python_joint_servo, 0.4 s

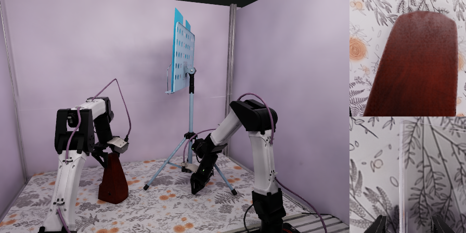R joints 14 101 53 -24 -11 -29, 338 -194 18, 25 25 -94, 69 -72 -1, 27. L joints -16 129 133 -88 9 113, 427 155 169, 5 -17 -98, -76 63 -15, 77. Camera -486 170 531, 93 -30 -20, -31 -95 0
right.servo_j([0.242, 1.758, 0.928, -0.419, -0.193, -0.507])
right.gripper.move(0.027)
left.servo_j([-0.276, 2.255, 2.315, -1.529, 0.150, 1.976])
left.gripper.move(0.077)

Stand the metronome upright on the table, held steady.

right.servo_j([0.242, 1.759, 0.922, -0.424, -0.194, -0.508])
right.gripper.move(0.026)
left.servo_j([-0.277, 2.255, 2.322, -1.533, 0.162, 1.977])
left.gripper.move(0.076)
